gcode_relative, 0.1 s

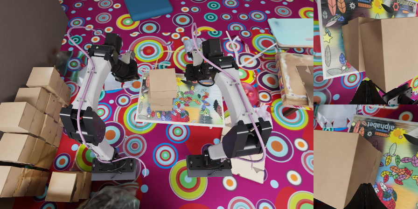R 345 -128 264, 45 41 -80, 23 -91 -34, 0. L 341 95 262, 20 -49 -85, -7 -87 48, 0. Camera -138 8 919, 46 0 -89, -3 -100 -2

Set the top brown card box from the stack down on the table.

T1 G91 G1 X1.1 Y2.3 Z-0.7 A0.3 B0.0 C0.2 S0.0
T2 G91 G1 X1.2 Y-2.8 Z-0.7 A-0.2 B0.4 C-0.1 S0.0
